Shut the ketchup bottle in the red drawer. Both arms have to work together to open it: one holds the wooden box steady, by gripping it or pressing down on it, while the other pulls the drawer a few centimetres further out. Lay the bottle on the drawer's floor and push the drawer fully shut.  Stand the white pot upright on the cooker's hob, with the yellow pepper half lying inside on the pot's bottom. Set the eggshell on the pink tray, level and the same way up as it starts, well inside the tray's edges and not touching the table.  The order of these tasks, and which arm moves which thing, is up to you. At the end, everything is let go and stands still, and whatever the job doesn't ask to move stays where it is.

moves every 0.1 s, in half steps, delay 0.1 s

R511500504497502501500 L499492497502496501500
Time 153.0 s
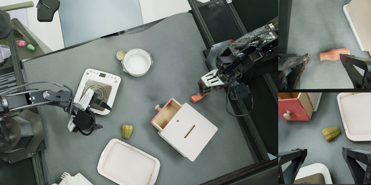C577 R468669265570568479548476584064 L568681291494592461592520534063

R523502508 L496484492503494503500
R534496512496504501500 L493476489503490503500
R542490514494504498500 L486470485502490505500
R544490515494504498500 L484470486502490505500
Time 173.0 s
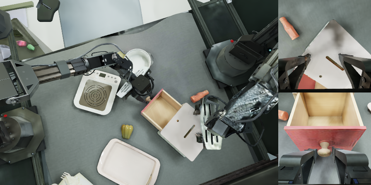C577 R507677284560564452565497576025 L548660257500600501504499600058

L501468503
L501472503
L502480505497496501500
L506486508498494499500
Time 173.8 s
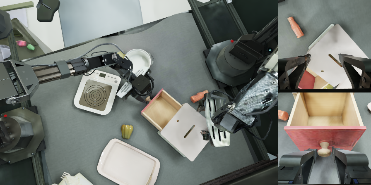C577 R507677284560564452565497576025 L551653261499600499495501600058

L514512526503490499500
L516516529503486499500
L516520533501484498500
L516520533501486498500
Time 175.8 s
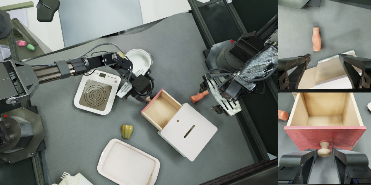C577 R507677284560564452565497576025 L562666280498600498456501590058

L511526517
L509524516
L509522516
L510522514
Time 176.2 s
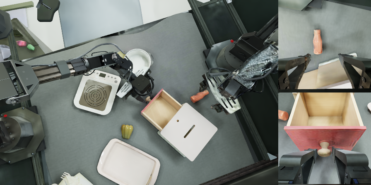C577 R507677284560564452565497576025 L563668281498600498456501590058

L510522514
L508520513
L508518513
L508518513
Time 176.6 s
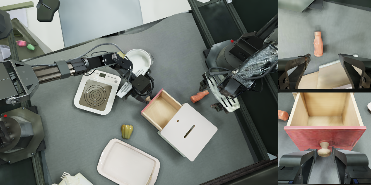C577 R507677284560564452565497576025 L564670282498600498456501590058

L508518513
L508518513
L508518513
L508520513
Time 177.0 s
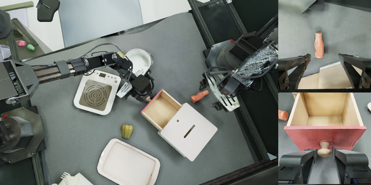C577 R507677284560564452565497576025 L564671283498600498456501590058

L508520513
L509518511
L509518511
L508518513
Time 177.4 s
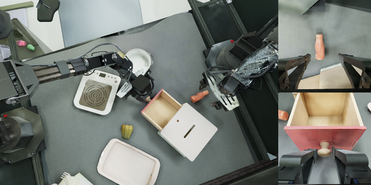C577 R507677284560564452565497576025 L564672284498600498456501590058

L509516511
L507514511
L506512508
L506512508
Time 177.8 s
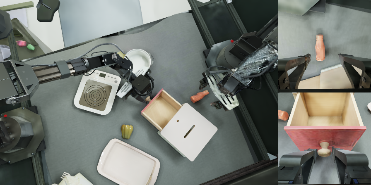C577 R507677284560564452565497576025 L565673285498600498456501590058

L506512508
L506512508
L506512508
L506512508
L506512508
L506512508
L506510508
L504506506
L503506503
L503504503
L503506503
L503504503
L503506503
L501504503
L503504503
L503504503
L503504503
L501504503
L503504503
L503504503
L501504503
L501504503
L503504503
L494512504
L485520506
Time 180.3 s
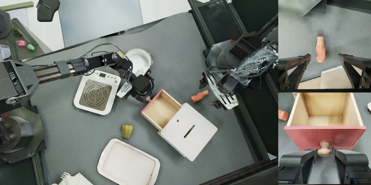C577 R507677284560564452565497576025 L565674285499600499456501590058

L487518506
L492520506
L494524506
L494526506
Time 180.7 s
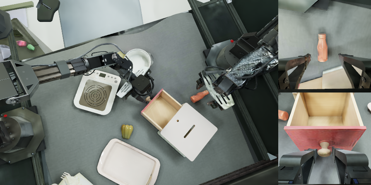C577 R507677284560564452565497576025 L563676285499600499456501590058

L494526506
L496524505
L498522506
L498520506
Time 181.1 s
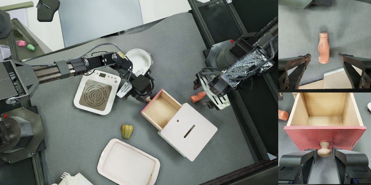C577 R507677284560564452565497576025 L561680286499600499456501590058

L499518504
L501518504
L503516503
L505516504
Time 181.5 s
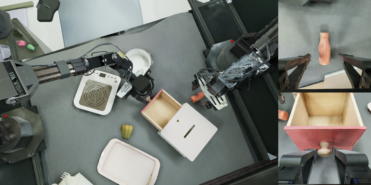C577 R507677284560564452565497576025 L560682286499600499456501590058

L505514504
L505514504
L505514504
L505514504
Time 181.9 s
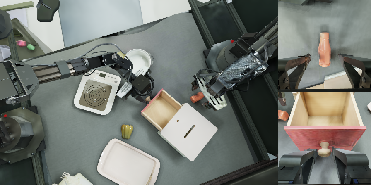C577 R507677284560564452565497576025 L560684286499600499457501590058

L505514504
L505514504
L505512504
L505514504
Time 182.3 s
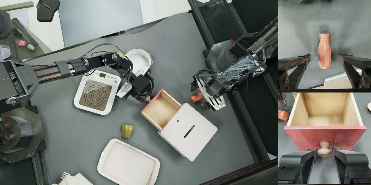C577 R507677284560564452565497576025 L560685286499600499457501590058

L505514504
L505514504
L505510504
L505506504
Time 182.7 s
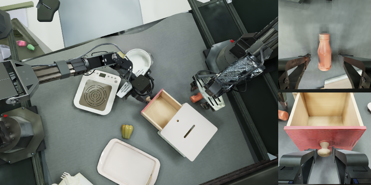C577 R507677284560564452565497576025 L560687286499600499457501590058

L505504504
L505504504
L505504504
L505504504
L503504503
hold
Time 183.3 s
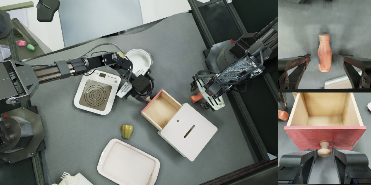C577 R507677284560564452565497576025 L561687286500600499457501590058

hold
hold
L502502501500500500460
L502502501500500500460
L500500500500500500460
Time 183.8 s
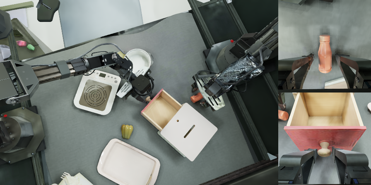C577 R507677284560564452565497576025 L561688286500600499457500590035

L500500500500500500475
L500500500500500500476
L500500500500500500476
L500500500500500500476
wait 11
L500488500
L500476500
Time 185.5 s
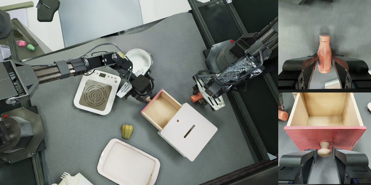C577 R507677284560564452565497576025 L561688286500600499457500590025

L496464499
L493460496
L492468493
L485470495499506504490
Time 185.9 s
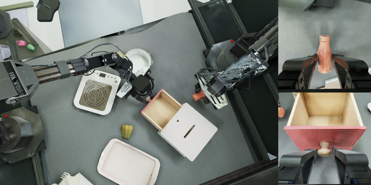C577 R507677284560564452565497576025 L562683287501600500456500590025

L480466497499510504490
L475462498499514504490
L475460500497516503490
L473460499497516503490
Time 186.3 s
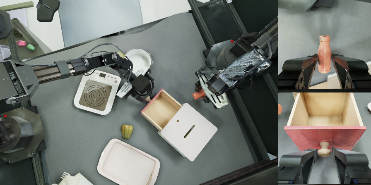C577 R507677284560564452565497576025 L560679288501600501462500592025

L480470497497510503490
L478472497499512504490
L473470497499516504490
L469466498497520503490
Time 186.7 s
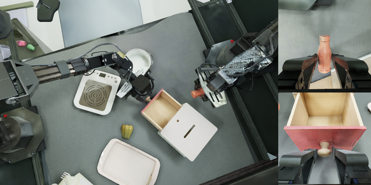C577 R507677284560564452565497576025 L558675289501600501469500595025

L466464499497520503490
L468464500497520503490
L467464497499520504490
L467464497499522504490
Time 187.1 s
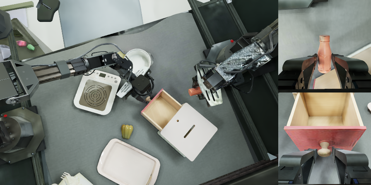C577 R507677284560564452565497576025 L553670289501600500480500598025

L465464497499522504490
L465466498497522503492
L472472497497518503493
L472474497499518502493
